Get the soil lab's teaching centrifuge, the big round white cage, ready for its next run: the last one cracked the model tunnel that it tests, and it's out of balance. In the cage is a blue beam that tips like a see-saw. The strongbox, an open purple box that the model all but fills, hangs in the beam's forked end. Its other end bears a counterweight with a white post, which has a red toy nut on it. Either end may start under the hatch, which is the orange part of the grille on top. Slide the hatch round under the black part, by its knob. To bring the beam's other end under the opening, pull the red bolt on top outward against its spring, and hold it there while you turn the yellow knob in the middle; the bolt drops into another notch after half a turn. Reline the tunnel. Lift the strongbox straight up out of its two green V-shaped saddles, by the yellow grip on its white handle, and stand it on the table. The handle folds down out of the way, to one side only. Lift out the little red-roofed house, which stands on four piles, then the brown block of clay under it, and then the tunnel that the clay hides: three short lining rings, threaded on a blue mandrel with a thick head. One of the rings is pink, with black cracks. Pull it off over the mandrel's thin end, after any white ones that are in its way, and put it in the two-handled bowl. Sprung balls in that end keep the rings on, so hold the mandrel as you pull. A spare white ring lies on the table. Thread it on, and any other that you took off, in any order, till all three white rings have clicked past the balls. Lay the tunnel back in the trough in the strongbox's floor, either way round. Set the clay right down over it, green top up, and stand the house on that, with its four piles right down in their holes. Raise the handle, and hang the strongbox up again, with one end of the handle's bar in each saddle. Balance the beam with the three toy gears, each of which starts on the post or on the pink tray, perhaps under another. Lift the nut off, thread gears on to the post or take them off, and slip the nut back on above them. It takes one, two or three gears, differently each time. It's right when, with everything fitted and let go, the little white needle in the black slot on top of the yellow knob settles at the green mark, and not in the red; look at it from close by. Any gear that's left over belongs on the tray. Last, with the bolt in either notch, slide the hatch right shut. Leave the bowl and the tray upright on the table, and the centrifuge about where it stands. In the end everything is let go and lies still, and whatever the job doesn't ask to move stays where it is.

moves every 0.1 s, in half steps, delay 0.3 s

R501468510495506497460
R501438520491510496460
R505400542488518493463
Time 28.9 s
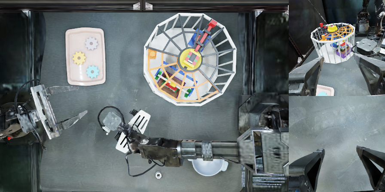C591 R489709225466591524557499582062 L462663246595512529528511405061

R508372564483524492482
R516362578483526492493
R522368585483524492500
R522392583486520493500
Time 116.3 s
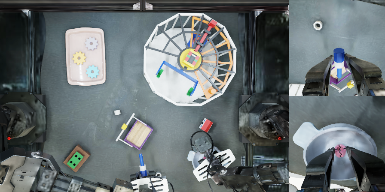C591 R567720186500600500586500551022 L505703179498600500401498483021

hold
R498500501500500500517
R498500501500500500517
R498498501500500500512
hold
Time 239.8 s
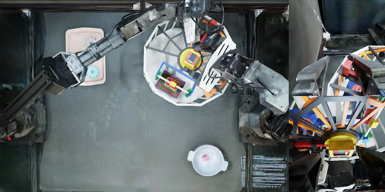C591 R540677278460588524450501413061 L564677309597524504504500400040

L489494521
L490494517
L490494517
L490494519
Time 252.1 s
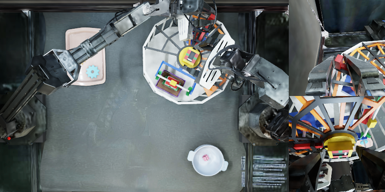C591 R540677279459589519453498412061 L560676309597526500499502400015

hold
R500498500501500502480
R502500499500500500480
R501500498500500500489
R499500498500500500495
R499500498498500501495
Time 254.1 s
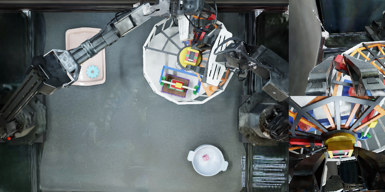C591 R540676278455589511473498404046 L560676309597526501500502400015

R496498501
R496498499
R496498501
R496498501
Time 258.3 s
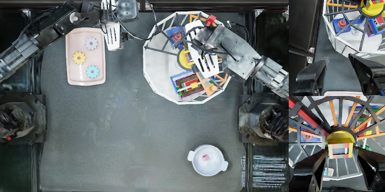C591 R540677278501600497539497408046 L497676301567574508513499401040

R503498503502438499500 L440556493495496522500
R503498505504426499500 L431564495495494528500
R503498505504426499500 L431568497495494528500
R503498505504428499500 L434574499493496529500
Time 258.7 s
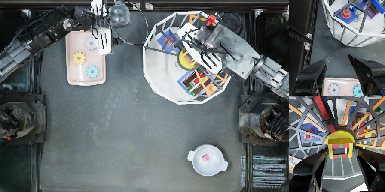C591 R541677278502600497571497429046 L488681298558581508515499401040

R502498506504428501500 L434576501493496527500
R502498506504448501500 L449564501493496522500
R501498504504446501500 L446570498493496522500
R501498504504436499500 L441576495493496527500
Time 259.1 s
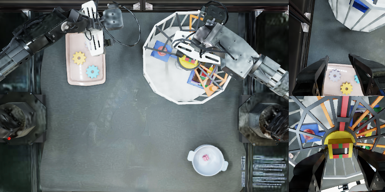C591 R541677277502600498595498469046 L477690299546589508518500402040

R500498506504428499500 L433582495491496529500
R499498504504450501500 L449564495491496523500
R500500506504454501500 L452560492493496520500
R500498506504454501500 L454558489493498520500
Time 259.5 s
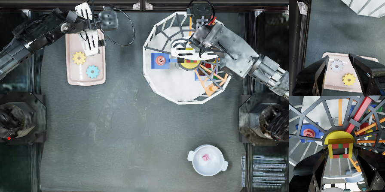C591 R542677278502600498600499507046 L468698300535593508521501402040

R500498506504454501500 L452558490492498519500
R500498506504462501500 L459552492494498516500
R499498504504468501500 L463546491493498514500
R500498506504474501500 L471542491495498514500
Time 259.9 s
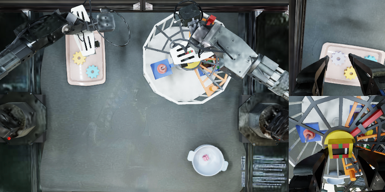C591 R542677278501600498593499536046 L461704300525596507523501403040

R499498504504478501500 L474538488495498512500
R497498505504486501500 L481532490494500510500
R497498505504468501500 L481532492494500510500
R497498505504448501500 L478532495494498510500
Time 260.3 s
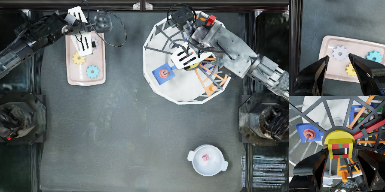C591 R542677278501600499585500553046 L456708300520598507524502403040

R499498504504438501500 L477532498496498509500
R497498505504444501500 L477530498496498509500
R497498505502454501500 L482528494496500509500
R499500504502458501500 L487526491496500507500
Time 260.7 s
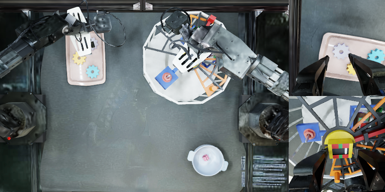C591 R542677278501600499571500571046 L454710300517598507525503403040

R497498503502474501500 L491524488495500505500
R497498503502488501500 L491524488495500505500
R499498504 L491524488495500505500
R499498502 L494518491
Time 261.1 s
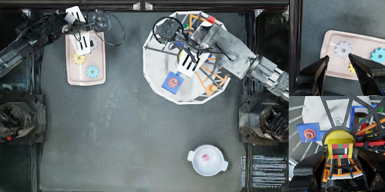C591 R542677279501600499548500588046 L453710301515599508525504403040

R497498503 L498510494
R497498505 L499504496
R497498505
R497498505
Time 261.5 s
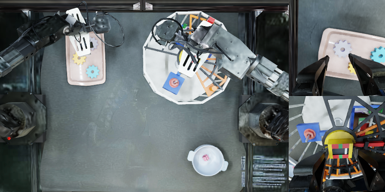C591 R542677279501600499546501589046 L452713300513599506525502403040

hold
R497498505
R497498505
R497498505
R497498505504498501514 L502528491495506503522
R497498505504498501509 L504558482490514509522
L504554484492514508513
R502496499 L506542490495508505500
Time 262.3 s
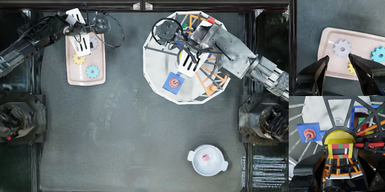C591 R542677279501600499546501589048 L451714300513599505525502403045

R502496499 L505536497497506503500
R501472498503496503500 L504524499
R503448497 L502510499
R498442486502482506500 L502504501
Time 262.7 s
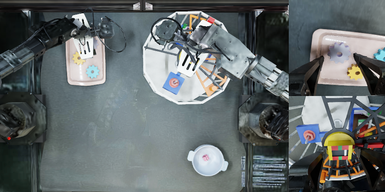C591 R541677279500600500546500589055 L451722298508600500520498402061

R492450477502468506500 L504504501
R488464470502460506500 L504504501
R488474468501458504500 L504504501
R488478468501458504500 L502504501
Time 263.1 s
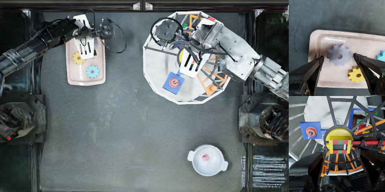C591 R541671278499600501539500592055 L451724297507600499520498402061

R488478468501458504500 L502504501
R488478470501460504500 L504504501
R489480472499460504500 L502504501
R493482479499460504500 L502504501
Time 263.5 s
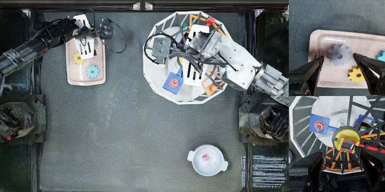C591 R538668274497600500512500599055 L451724297507600499520498402061

R496484485499458504500 L502504501
R499496482499458504500 L504504501
R500506475499460502500 L504504501
R496512468498460501500 L504504501
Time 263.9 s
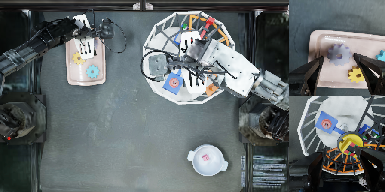C591 R536667270496600499485501599055 L451724297507600499520498402061

R493516467498458501500 L502504501
R493516467499458502500 L504504501
R494518469499460502500 L504504501
R498510478498474501500 L502504501
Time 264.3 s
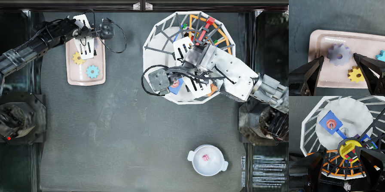C591 R535668267495600497460500591055 L451724297507600499520498402061

R499508482498480501500 L504504501
R502510483498480501500 L504504501
R499512482498480499500 L504504501
R499512482498482499500 L504504501
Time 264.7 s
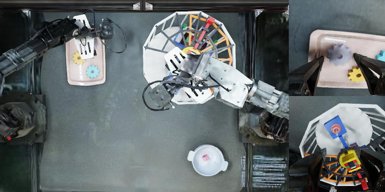C591 R532670263494600496441500580055 L451724297507600499520498402061

R498514486498484499500 L504504501
R496518491498488501500 L504504501
R496518493498492501500 L504504501
R500516494 L504504501
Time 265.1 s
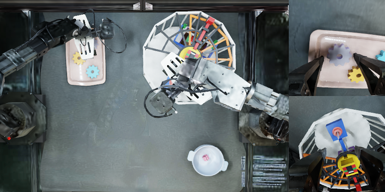C591 R531671261494600495431499572055 L451724297507600499520498402061

R504514493 L504504501
R505512495 L504504501
R507512494497500495500 L504504501
R507512494497500495500 L504504501
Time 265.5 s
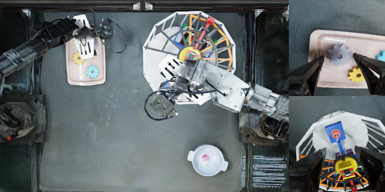C591 R530672260492600496428497569055 L451724297507600499520498402061

R507510494 L504504501
R505510495 L502504501
R503506497 L504504501
R501504498 L504504501
L504504501
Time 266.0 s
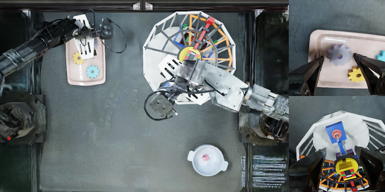C591 R530673260493600495428498569055 L451724297507600499520498402061

L504504501
L504504501
L504504501
R502522499503510497480 L507474502505502495500
R504548499506520492480 L508446506508502492500
R502552499508522492489 L510430508510502491500
